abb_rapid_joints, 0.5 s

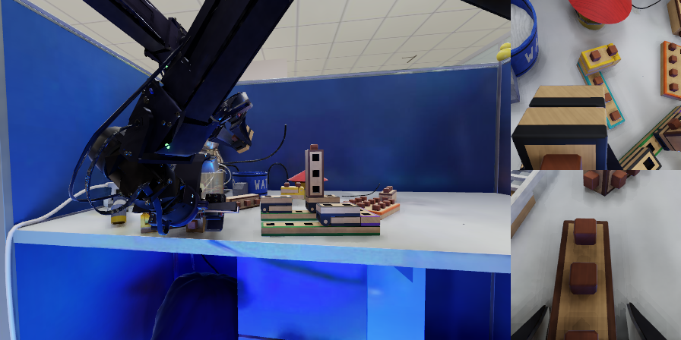R joints 62 138 93 -13 57 52, 374 80 10, 85 -15 -51, -16 -99 2, 49. L joints -25 127 117 -36 20 -2, 522 12 164, 44 -58 -69, -57 -77 29, 31. Camera -54 -23 124, 100 1 -4, 1 -100 -1
T_ROB_R: MoveAbsJ [61.6,138.1,93.1,-13.3,56.6,52.3], vmax, fine, tool0;
T_ROB_R: g_MoveTo 49.4;
T_ROB_L: MoveAbsJ [-24.7,127.5,116.9,-35.5,20.2,-1.7], vmax, fine, tool0;
T_ROB_L: g_MoveTo 31.3;

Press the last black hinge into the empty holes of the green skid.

T_ROB_R: MoveAbsJ [66.2,128.3,89.8,-25.6,57.8,58.7], vmax, fine, tool0;
T_ROB_R: g_MoveTo 49.8;
T_ROB_L: MoveAbsJ [-23.0,125.8,111.1,-18.4,29.0,4.9], vmax, fine, tool0;
T_ROB_L: g_MoveTo 17.4;
